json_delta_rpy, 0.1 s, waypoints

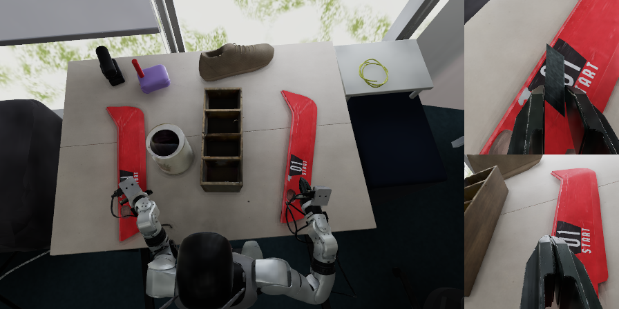R 271 -283 136, 94 10 -32, 0 -95 -30, 0. L 294 311 67, 60 58 -55, 59 -79 -19, 16. Camera 47 -48 1059, 34 -1 -94, -5 -100 -1

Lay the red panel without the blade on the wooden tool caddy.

{"right": {"position": {"x": -8.6, "y": -4.7, "z": -14.3}, "rotation": {"roll": -0.5, "pitch": 0.0, "yaw": 0.2}, "grip": 0.38}, "left": {"position": {"x": -0.1, "y": 0.0, "z": -0.2}, "rotation": {"roll": 0.0, "pitch": 0.1, "yaw": -0.1}, "grip": 0.00}}
